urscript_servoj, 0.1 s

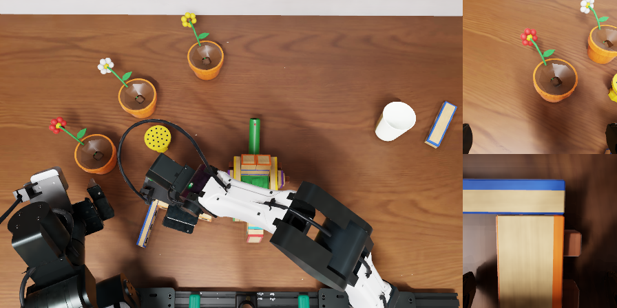R joints 61 122 80 -30 -5 -15, 221 150 15, 7 31 -95, 97 -25 -1, 88. L joints 21 25 36 -47 1 0, 193 326 219, 75 30 -58, 37 -93 0, 90. Camera 24 31 901, 34 0 -94, 0 -100 0
servoj([1.0619, 2.1365, 1.3979, -0.5291, -0.0900, -0.2677]) # right
rq_move(7) # right
servoj([0.3721, 0.4391, 0.6227, -0.8194, 0.0172, -0.0082]) # left
rq_move(3) # left

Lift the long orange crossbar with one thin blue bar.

servoj([1.0634, 2.1402, 1.4062, -0.5396, -0.0861, -0.2673]) # right
rq_move(118) # right
servoj([0.3690, 0.4374, 0.6403, -0.8195, 0.0205, -0.0038]) # left
rq_move(1) # left
